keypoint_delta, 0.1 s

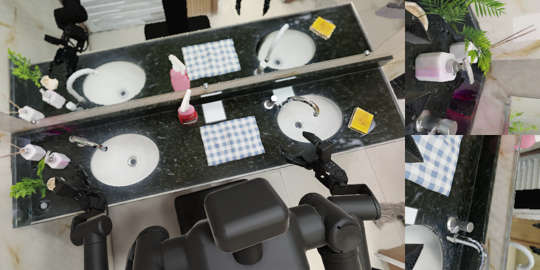R 362 875 198, -38 56 73, 88 -1 47, 108. L -599 949 64, -75 34 57, 61 1 80, 74. Camera 1029, 0 97 23, 100 0 0

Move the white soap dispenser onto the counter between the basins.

L496499504498500501496500492
